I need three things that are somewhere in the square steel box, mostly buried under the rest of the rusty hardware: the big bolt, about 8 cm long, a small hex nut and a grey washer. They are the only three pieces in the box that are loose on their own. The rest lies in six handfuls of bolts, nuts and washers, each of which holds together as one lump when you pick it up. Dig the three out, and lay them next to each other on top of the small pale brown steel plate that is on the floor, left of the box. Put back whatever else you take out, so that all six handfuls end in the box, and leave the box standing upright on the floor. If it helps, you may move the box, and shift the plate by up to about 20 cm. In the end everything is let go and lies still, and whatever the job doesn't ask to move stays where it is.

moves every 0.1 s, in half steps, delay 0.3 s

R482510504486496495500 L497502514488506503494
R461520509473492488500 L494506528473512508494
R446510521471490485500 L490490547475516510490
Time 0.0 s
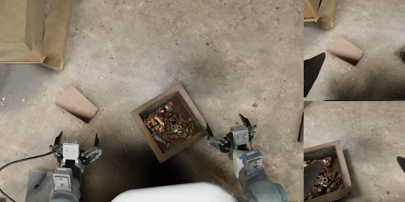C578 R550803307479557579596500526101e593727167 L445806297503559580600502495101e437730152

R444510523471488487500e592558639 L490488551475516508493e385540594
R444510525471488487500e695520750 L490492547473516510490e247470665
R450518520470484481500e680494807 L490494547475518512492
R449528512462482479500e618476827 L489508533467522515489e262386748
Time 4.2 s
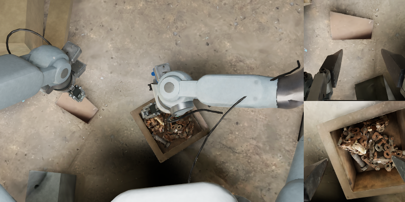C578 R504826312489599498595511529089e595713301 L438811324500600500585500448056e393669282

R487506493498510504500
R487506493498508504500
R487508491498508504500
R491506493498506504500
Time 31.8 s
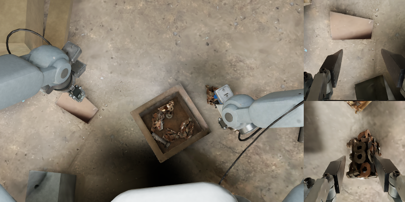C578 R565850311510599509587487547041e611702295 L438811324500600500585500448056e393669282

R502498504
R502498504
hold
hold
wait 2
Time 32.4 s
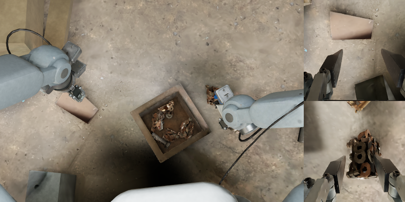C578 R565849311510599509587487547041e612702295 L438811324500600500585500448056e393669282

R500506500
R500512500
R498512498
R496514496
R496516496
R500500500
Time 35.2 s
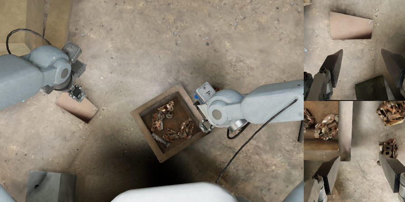C578 R545830306503600505579494562058e609692299 L438811324500600500585500448056e393669282

R429502484495486506500
R437504483496488504500e439498531
R443502485496490504500e439490531
R460502495498492502500
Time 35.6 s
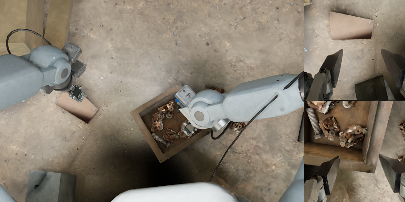C578 R531830304499600503572498569058e599694305 L438811324500600500585500448056e393669282

R472510498500492502500
R478516494498492502500
R483518490498494502500e463492515
R486514495498496502500e460486517
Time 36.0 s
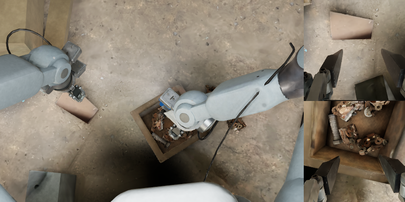C578 R519831302497600500566502575058e589693310 L438811324500600500585500448056e393669282

R492510499500494500500
R494510503
R490510497500496502500
R489512493498496502500e473494508
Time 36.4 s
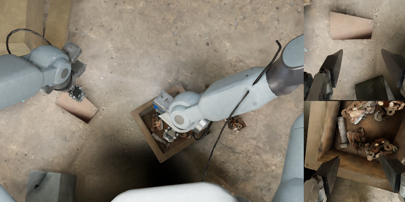C578 R516833300496600498563504577058e583693313 L438811324500600500585500448056e393669282

R493510493e471490510
R498504502
R502502504
hold
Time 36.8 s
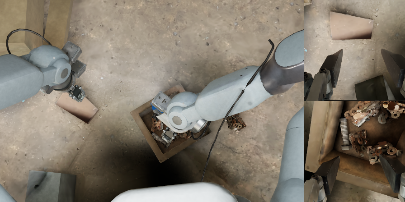C578 R514835299495600497562506579058e580693313 L438811324500600500585500448056e393669282

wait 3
R500506500500498500500
R500512500500496500500
R500516500498496498500
R500518496498496498500
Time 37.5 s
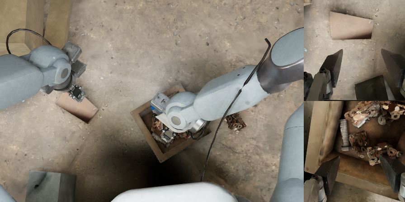C578 R514836300495600497561505579058e578692314 L438811324500600500585500448056e393669282

R498516498
R500516496498496498500
R500516496e480504502
R500518498498496498500
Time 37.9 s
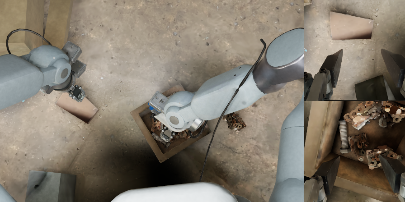C578 R514838300495600497559505580058e575694314 L438811324500600500585500448056e393669282

R502516498
R502514500500496498500
R503516494
R501518494
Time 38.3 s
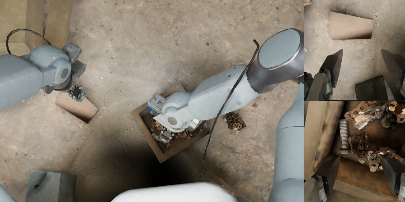C578 R513841301496600496557505582058e572695315 L438811324500600500585500448056e393669282

R500518496
R500518496498498500500
R500518496
R502514496
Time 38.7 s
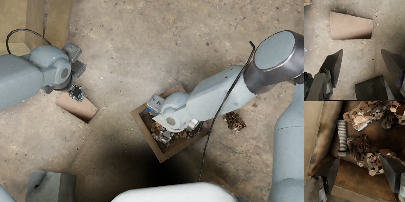C578 R513844300497600496556505583058e571696314 L438811324500600500585500448056e393669282

R503514494
R500516496
R501518494
R500516496
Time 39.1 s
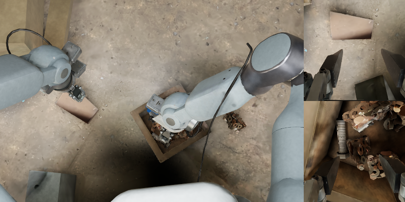C578 R513846300497600496556505583058e570699314 L438811324500600500585500448056e393669282

R500516496
R500518496
R501518494
R503518494
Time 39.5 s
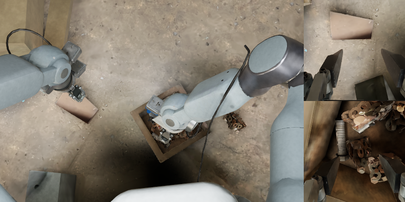C578 R513849300497600495556505583058e569701314 L438811324500600500585500448056e393669282

R500518496
R500518496e505522492
R500518496e507522493
R503516494
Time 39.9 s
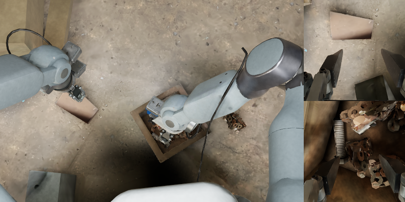C578 R513852300497600495556505583058e568703313 L438811324500600500585500448056e393669282

R502510496500500500460
R500504496500498500460
R498502496500498500460
R500502498500500500471
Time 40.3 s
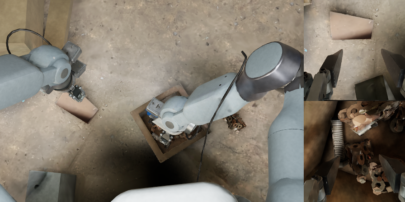C578 R513855300497600496556505583053e569706312 L438811324500600500585500448056e393669282

R500502496500500500471
R500502496500500500471
hold
hold
